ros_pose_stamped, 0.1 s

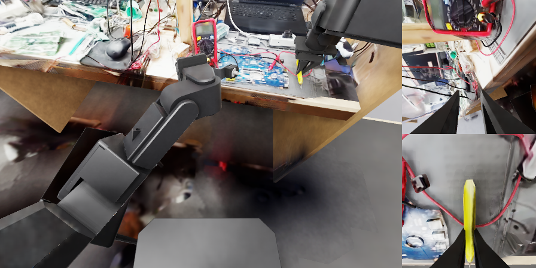R 677 -289 26, 1 -2 -100, -20 -98 2, 9. L 611 66 91, 89 30 -35, -33 -10 -94, 26. Base. Camera 219 26 411, 51 0 -86, 0 -100 0
right_pose: {position: {x: 0.6765, y: -0.2888, z: 0.0258}, orientation: {x: 0.995, y: -0.099, z: 0.007, w: 0.008}}
right_gripper: {position: 0.0093}
left_pose: {position: {x: 0.6112, y: 0.0661, z: 0.0911}, orientation: {x: -0.664, y: 0.483, z: -0.331, w: 0.464}}
left_gripper: {position: 0.0263}
base: {forward: 0.0000, left: 0.0000, turn_left: 0.000}

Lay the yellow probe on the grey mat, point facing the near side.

right_pose: {position: {x: 0.6771, y: -0.2891, z: 0.0235}, orientation: {x: 0.995, y: -0.099, z: 0.008, w: 0.008}}
right_gripper: {position: 0.0054}
left_pose: {position: {x: 0.6112, y: 0.0662, z: 0.0910}, orientation: {x: -0.664, y: 0.483, z: -0.330, w: 0.465}}
left_gripper: {position: 0.0280}
base: {forward: 0.0001, left: 0.0000, turn_left: 0.001}
